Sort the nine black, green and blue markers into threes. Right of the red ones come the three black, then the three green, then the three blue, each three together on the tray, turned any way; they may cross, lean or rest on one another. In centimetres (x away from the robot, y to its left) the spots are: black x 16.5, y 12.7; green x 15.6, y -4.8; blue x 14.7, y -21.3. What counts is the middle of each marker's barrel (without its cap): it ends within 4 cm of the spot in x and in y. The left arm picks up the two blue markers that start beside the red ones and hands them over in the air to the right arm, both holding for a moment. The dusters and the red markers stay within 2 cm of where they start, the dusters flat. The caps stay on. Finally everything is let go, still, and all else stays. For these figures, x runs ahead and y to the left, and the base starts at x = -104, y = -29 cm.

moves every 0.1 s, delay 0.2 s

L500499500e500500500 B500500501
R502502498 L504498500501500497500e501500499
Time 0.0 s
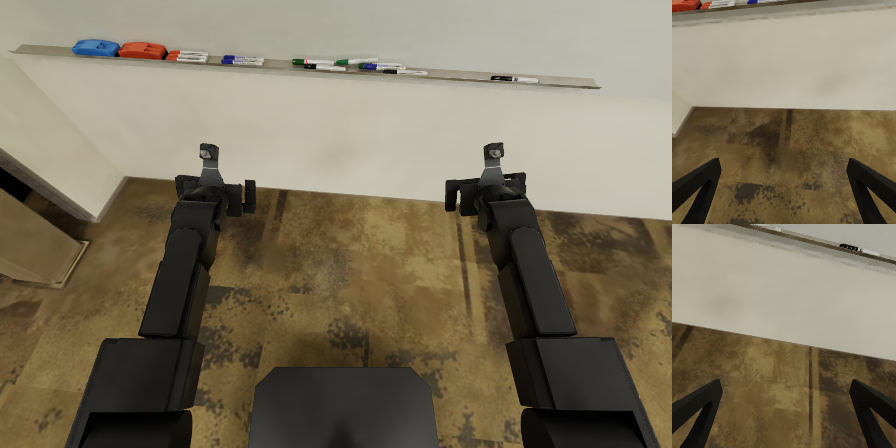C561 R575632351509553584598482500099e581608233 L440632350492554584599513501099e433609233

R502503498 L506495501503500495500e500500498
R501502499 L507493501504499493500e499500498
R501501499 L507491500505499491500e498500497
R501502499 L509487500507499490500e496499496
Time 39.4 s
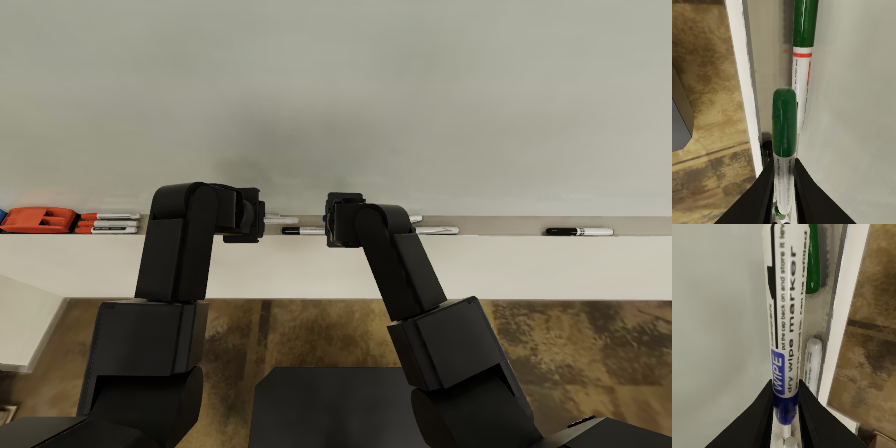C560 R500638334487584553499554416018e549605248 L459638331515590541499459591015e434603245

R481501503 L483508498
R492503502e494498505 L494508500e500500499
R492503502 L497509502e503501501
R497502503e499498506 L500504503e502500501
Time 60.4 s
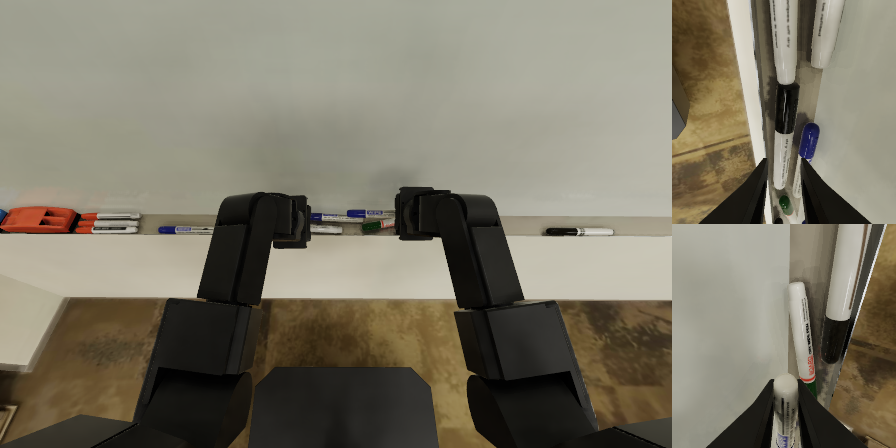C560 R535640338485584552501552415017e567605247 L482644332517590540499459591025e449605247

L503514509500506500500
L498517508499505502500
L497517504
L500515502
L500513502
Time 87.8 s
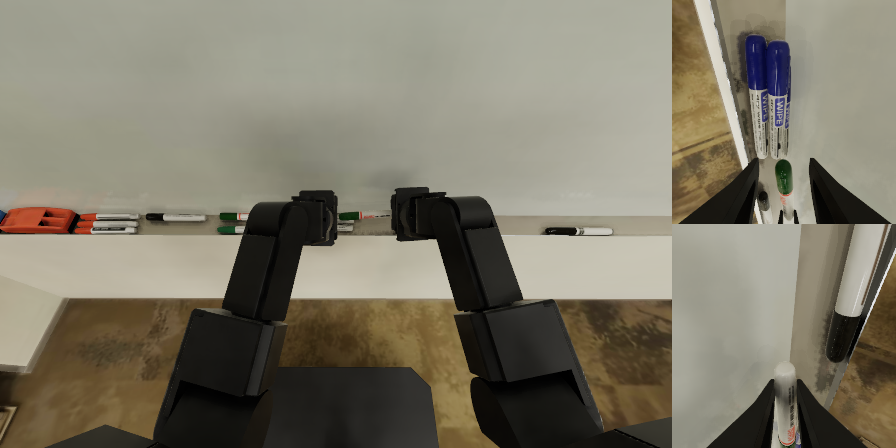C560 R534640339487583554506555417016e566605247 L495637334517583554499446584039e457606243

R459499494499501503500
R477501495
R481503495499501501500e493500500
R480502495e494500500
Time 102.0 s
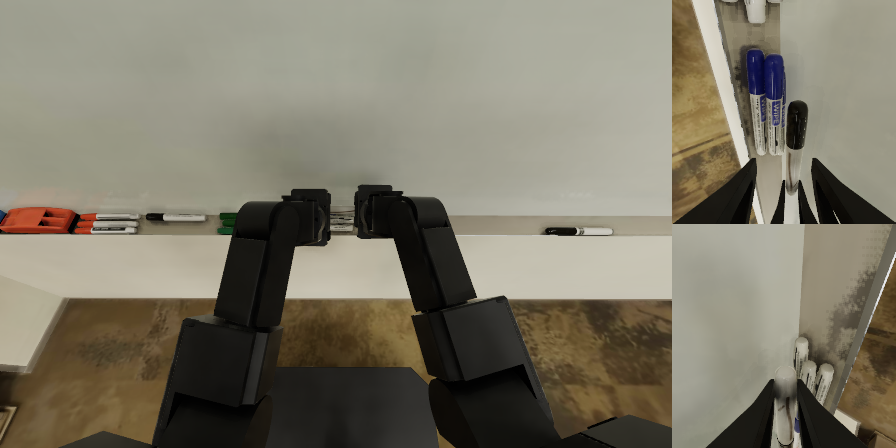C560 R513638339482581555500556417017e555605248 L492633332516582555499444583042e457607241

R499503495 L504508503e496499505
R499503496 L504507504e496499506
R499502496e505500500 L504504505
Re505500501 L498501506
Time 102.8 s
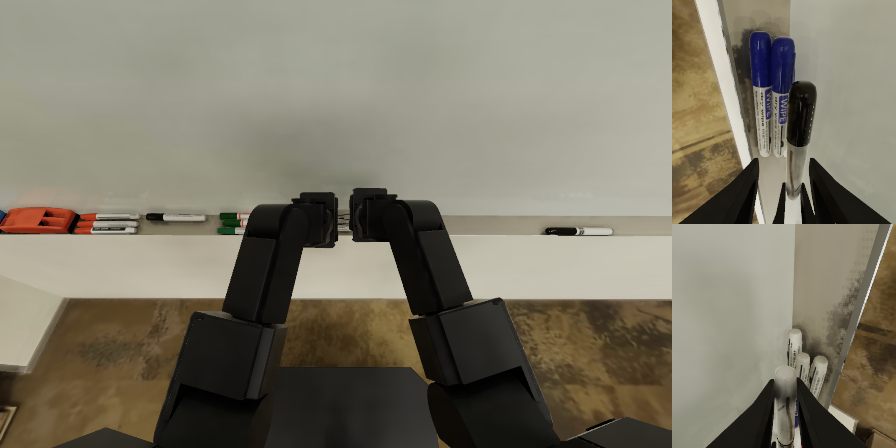C560 R512639338482582555501556417017e555605248 L496637333518583554499446584039e457606243

R502500501 L498500502
hold
hold
hold
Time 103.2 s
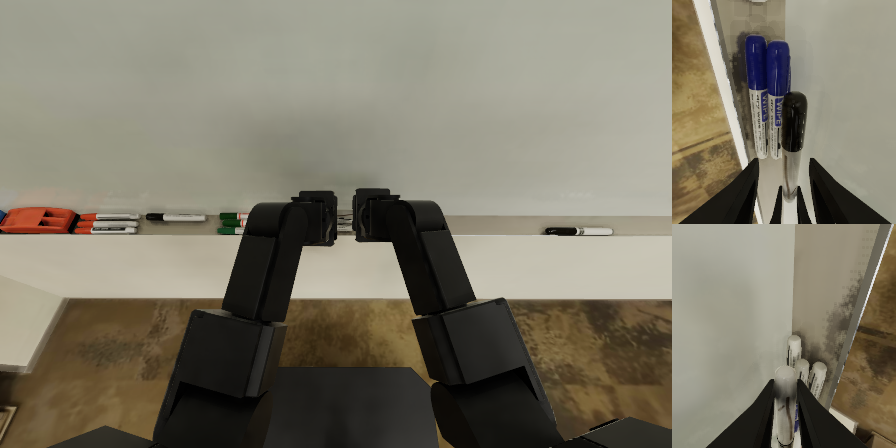C560 R513639338483582555501556417017e556605248 L495637334517582554499445584039e457606243

hold
L498497502500499500500
L495494505500497500500
L499498508
L504502509
L506508506
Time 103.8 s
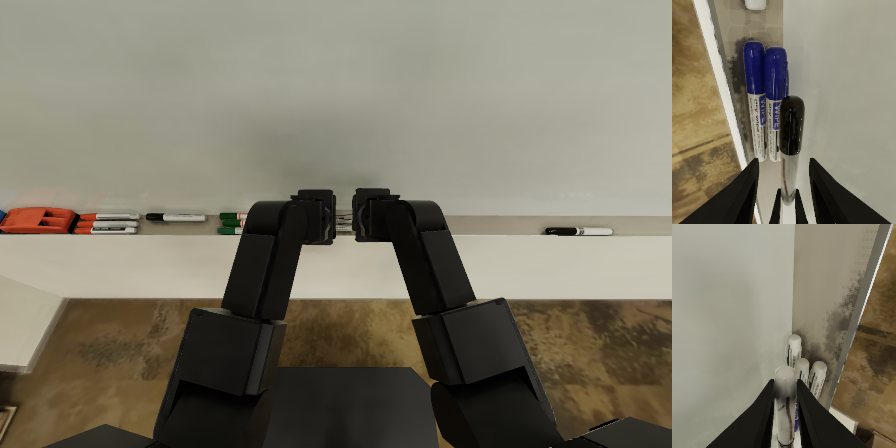C560 R513639338483582555501556417017e556605248 L494636335515582555498445583039e457606244

L506508503
L507506502
L507503501
L508503502500501499492
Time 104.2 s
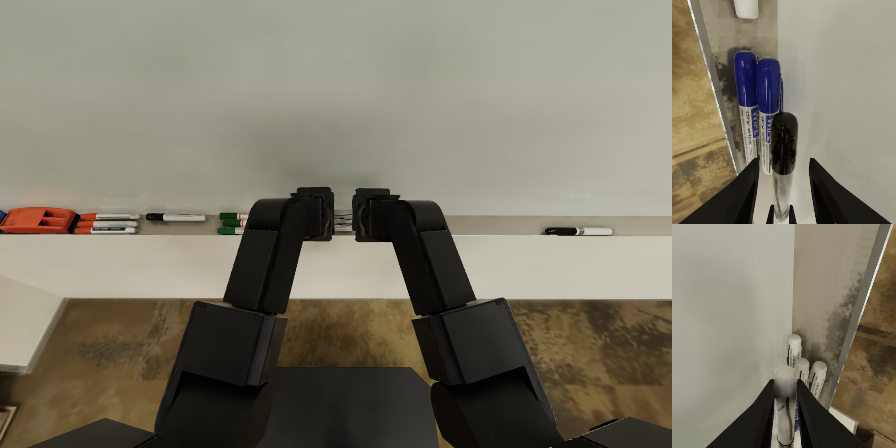C560 R513639338483582555501556417017e556605248 L493639338514582555498445583039e457606246

L508503503500501499492
L508504503
L506502502499500499480
L505501500499500499480
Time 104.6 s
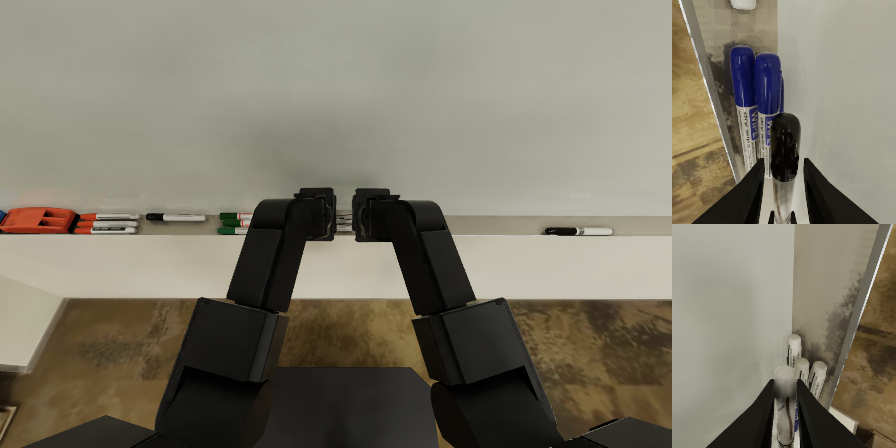C560 R513639338483582555501556417017e556605248 L494641339514582555498445583030e457605247

L505499500500500499490
L506498500500500499494
L505498500500500499494
L506498500500500498494
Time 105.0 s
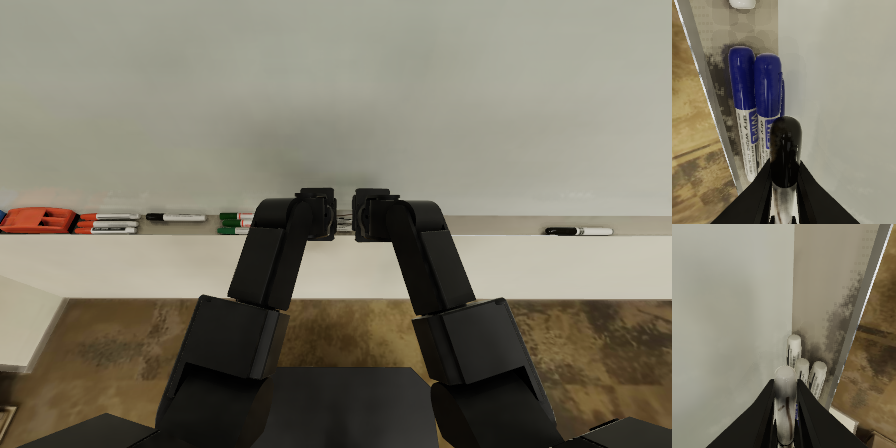C560 R513640338483582555501556417017e556605248 L495641339514583554498446584017e457605247

L505498500500500498504
L505498500
L504498500
L504498500
L503498500
L502499500
L502499500
L502499500
L502499500
L502499500
L502499500
L502499500
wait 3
R500500500500500500516 L501500500
R500500500500500500516 L500500500
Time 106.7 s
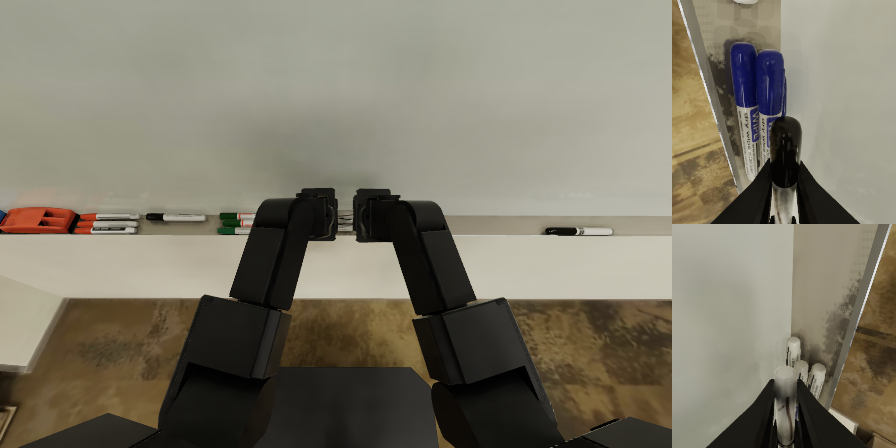C560 R514640338483582555501556417017e556605248 L495641339514583554498446584017e458605247

R507493495500500500513 L489500499
R516485490 L469503499499499504500
R522485494502501500495 L455504498498498504500
R529494499501503499495 L442505498498498505500
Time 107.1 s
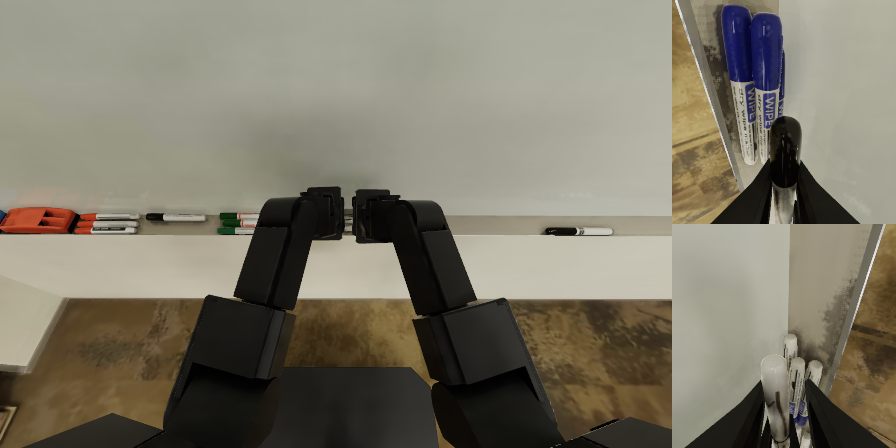C560 R513637336481582553502555416031e557605247 L499639338520582553497446584017e457605247

R529501500500503498500 L443505498499497505500
R530501500 L445505497498498505500
R534501499500501499500 L448506494497498504500
R543502498499502497500 L440507495498498506500
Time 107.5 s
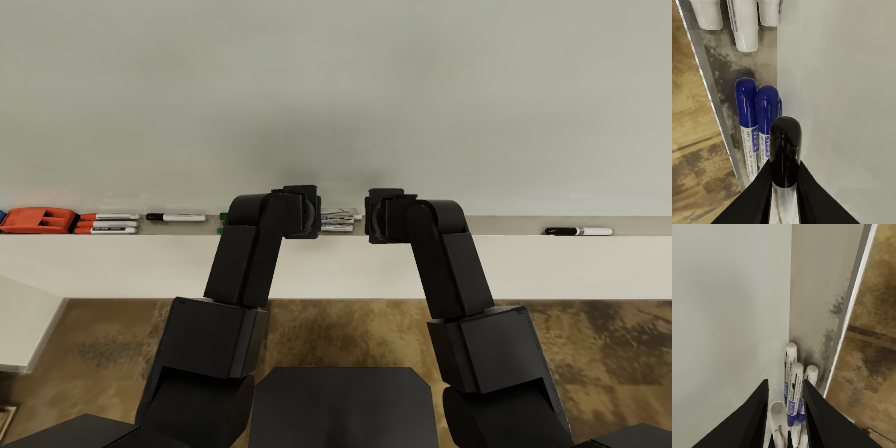C560 R520636335481582554501556417026e561606245 L486639338521583552497448585017e448605246

R533501499500502497500 L452506496498497505500
R531499499500502499500 L453507494498498505500e480498492
R535500497499502499500e515499493 L452506492497498504500e478497491
R549501499499503497500e522498493 L444506491497497505500
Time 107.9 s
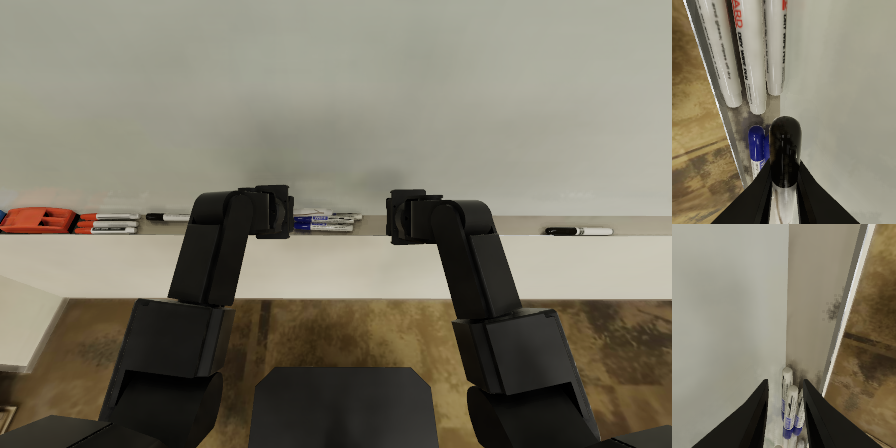C560 R530637335481583553502554416026e569605245 L473639337521584551498449586017e439604246

R539500500500503496500 L453508492497498505500
R536500499500502497500 L450509491497497505500
R537500498 L451508489496498504500
R549501498499502497500 L444509488496498505500
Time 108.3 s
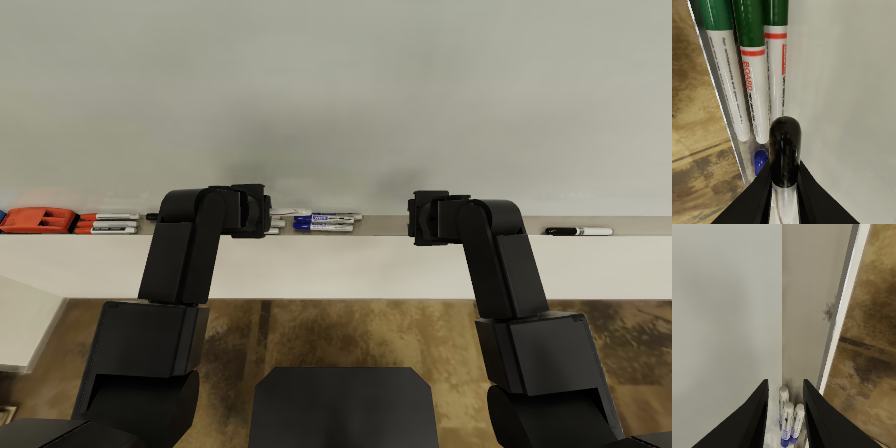C560 R541637334483584552502553415026e576604243 L462638337521584550498449586017e432602244

R539501498499503496500e517497494 L449509490496497506500
R533500499500502497500e514497495 L452510489496498505500e478493491
R533500498 L451509489496499504500e476492491
R544501497499502497500 L443510488495497505500
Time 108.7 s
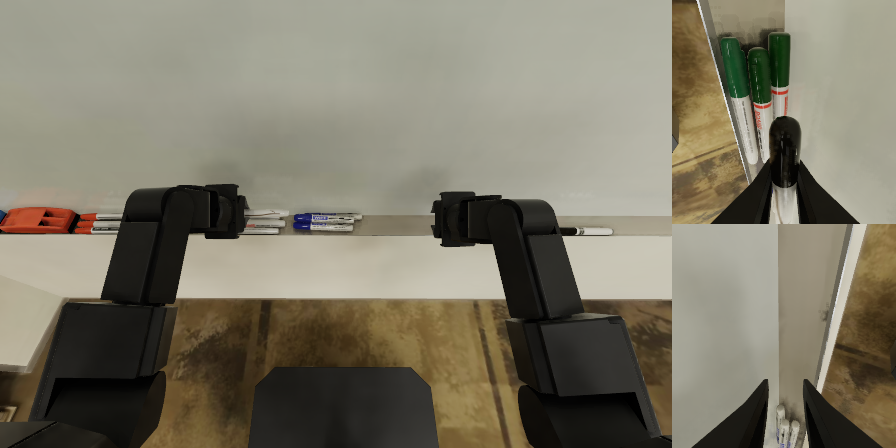C560 R553638334484585551503552414026e583603242 L451637336521585549499450587017e424600243

R542501497499503496500 L451510488495497505500
R536501498499502498500 L450509489495497505500
R534503497 L450509488496498504500
R548505496498502496500 L441508488495497505500
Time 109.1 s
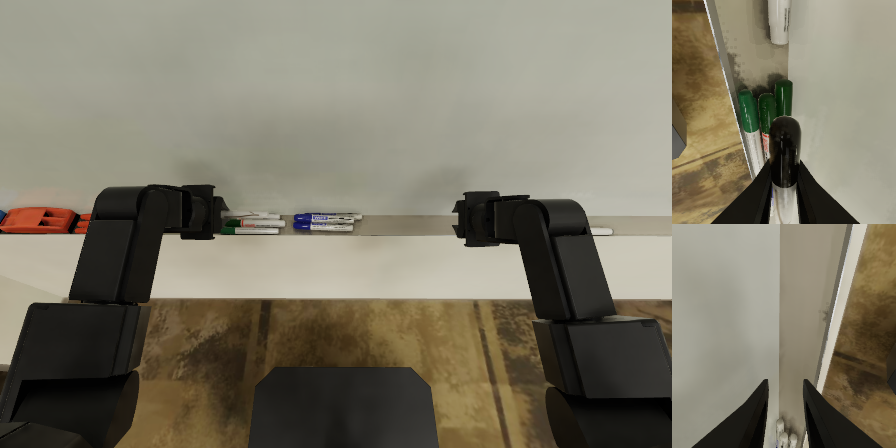C560 R564637334484585551503552415026e592600241 L440637334523586546499453588017e416596242

R540505495497503496500e517493495 L449509488495497506500
R535504496498503498500e513494496 L454508489496497505500
R536504497498502498500 L451506490496498504500
R546506495497502497500 L443507488495498504500
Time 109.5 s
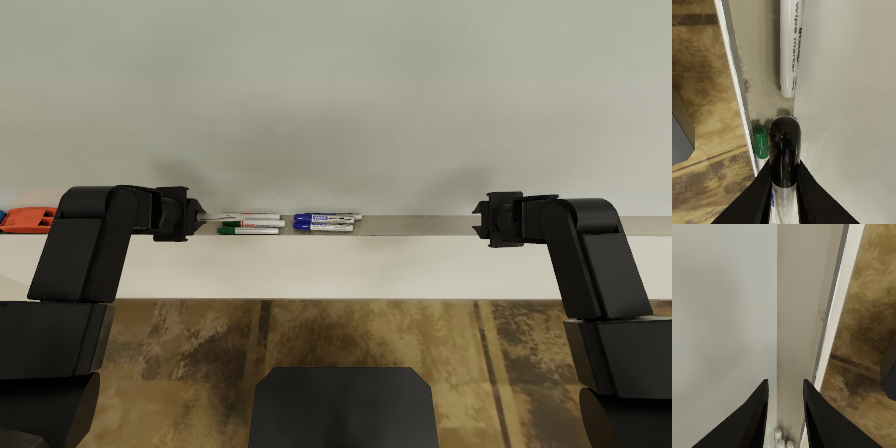C560 R575637334485585550504551414026e599597240 L428638333522587545499454589017e408592241

R542504496498503496500 L448507489495498506500
R537504496498503497500 L457507491496498506500e485489497
R535503496 L461504494497499504500e487489499
R548504494498502497500 L457503495496497504500
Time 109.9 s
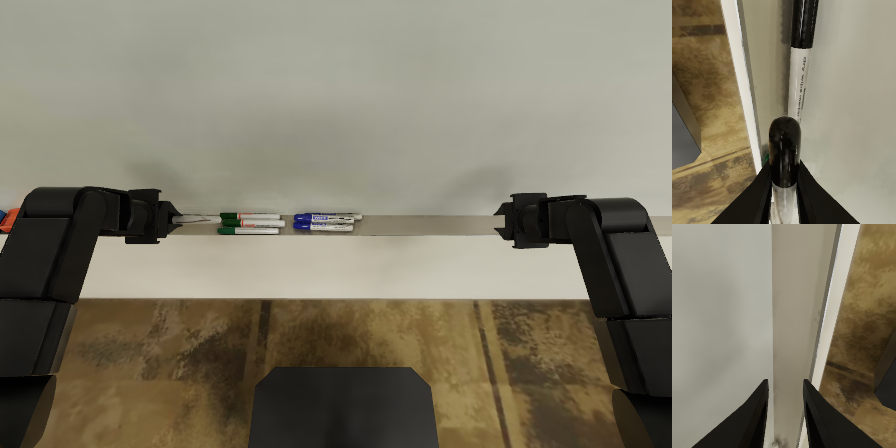C560 R587638333487586549504550413026e607592239 L414638331522588542500457590017e400586240

R540503494498502496500 L464501497497497505500
R534505494497502497500 L467502502499497506500
R534505495497501499500e513490499 L477507505499498504500
R547504494497502497500 L478511505497498504500
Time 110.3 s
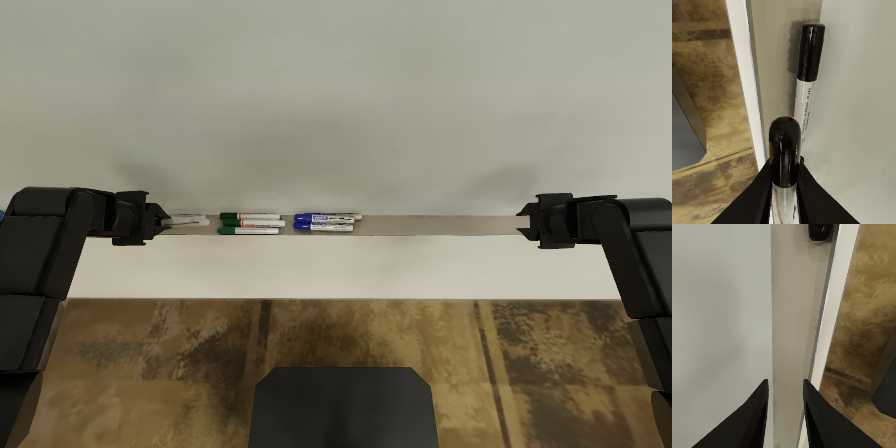C560 R599638333489587548505549413026e613588239 L409640331522588541499458591017e398584241

R540502497498503495500 L478507502497498505500
R536502496498502497500 L480503498498498505500
R537502498 L481501496499499505500
R549501496498502496500 L481501495499499504500
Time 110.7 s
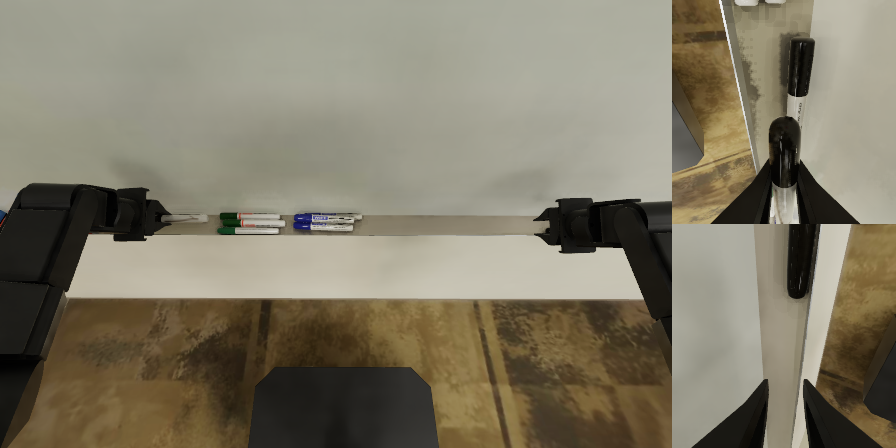C560 R610641331487588546504547412026e618583238 L407642334522589541499458591017e398583244

R538499497498502496500 L481502494498498504500
R534500498498502496500 L482503494498498505500
R535502499498501497500 L485501495498499504500
R548501497498502496500 L490500496
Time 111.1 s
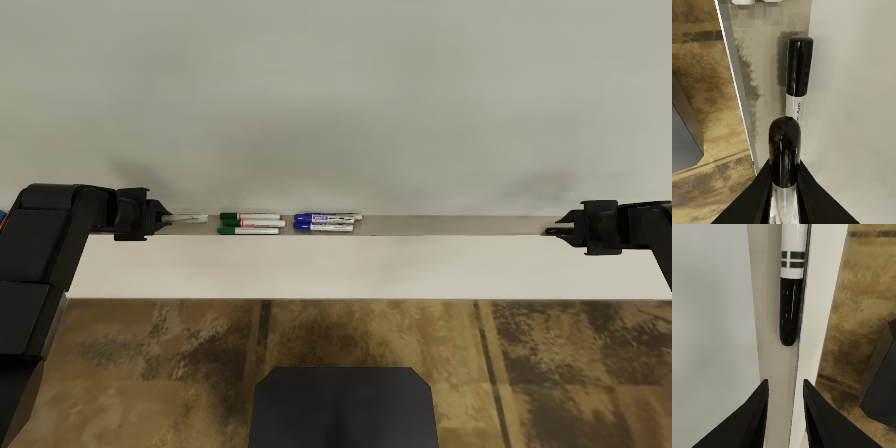C560 R621641330489589545504545411026e623579238 L407642334522589541499458591017e398583244

R541498497498502496500 L494501498
R538500496498502496500 L498502499
R537502498498501497500
R545501496497502496500
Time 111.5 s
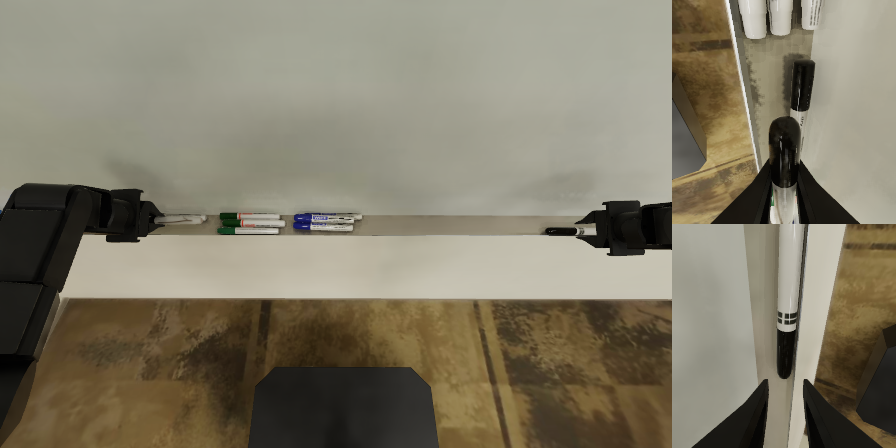C560 R633642330490589544505545411026e627573241 L403642333519590540499460591017e397582243

R539498496498503496500
R533499497498502496500
R526502498498501497500
R528501498498502497500
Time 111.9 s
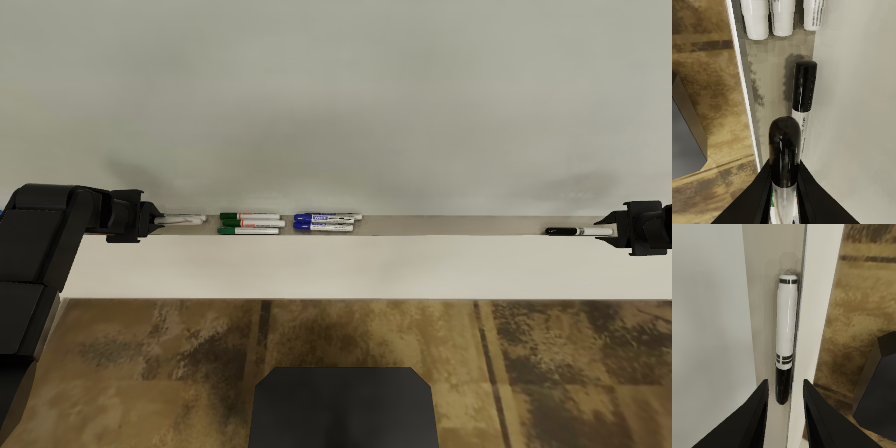C560 R643642330491590543505543410026e630570243 L403642333519590540499460592017e397582243

R528498497498502497500
R524498496498501497500
R518500500499501497495
R514502502499501498495
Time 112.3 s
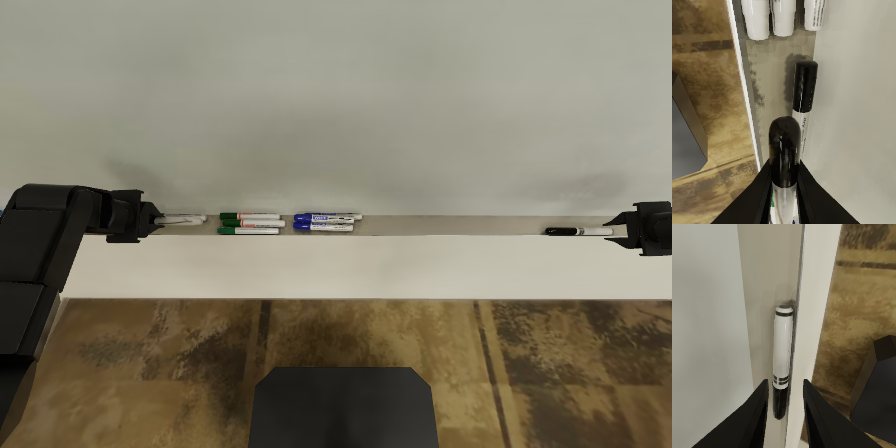C560 R649643330492591541506542409026e630567247 L403642333519590540499460592017e397582243

R510503504
R508505504
R505507504
R501508504
